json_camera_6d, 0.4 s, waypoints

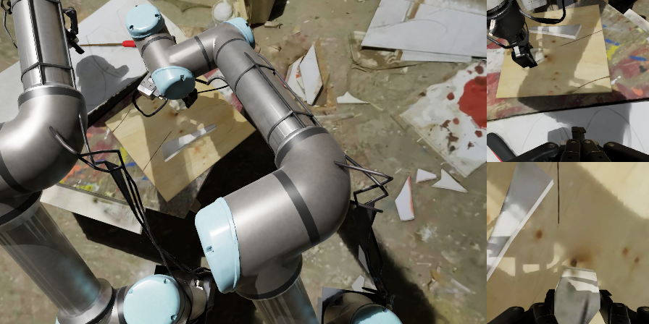R -177 -180 976, 7 33 94, -84 -49 24, 52. L -427 -294 888, 42 50 75, -75 66 -2, 0. Camera 1333, -7 -33 -94
{"right": {"position": [-0.177, -0.180, 0.976], "rotation": [-0.545, 0.803, -0.242, -0.835, -0.495, 0.239], "gripper": 0.052}, "left": {"position": [-0.427, -0.294, 0.888], "rotation": [0.509, 0.557, -0.657, -0.750, 0.661, -0.021], "gripper": 0.000}}

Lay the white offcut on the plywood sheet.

{"right": {"position": [-0.176, -0.175, 0.990], "rotation": [-0.545, 0.803, -0.241, -0.836, -0.496, 0.236], "gripper": 0.071}, "left": {"position": [-0.427, -0.294, 0.888], "rotation": [0.509, 0.558, -0.655, -0.751, 0.660, -0.022], "gripper": 0.000}}
